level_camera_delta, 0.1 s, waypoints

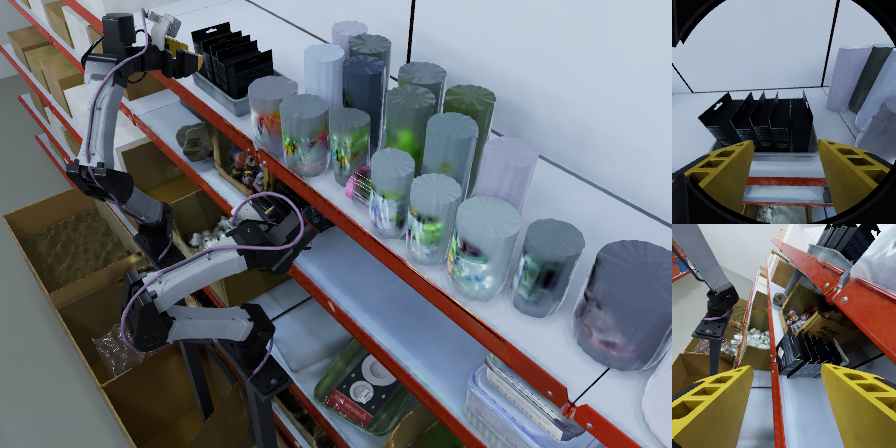R -182 874 975, -35 27 90, 75 -50 44, 67. L -352 614 1310, 74 20 65, 66 3 -75, 67. Camera 1118, 0 67 75, 100 0 0

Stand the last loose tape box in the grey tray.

R500502500500500499501 L504515499493504503501
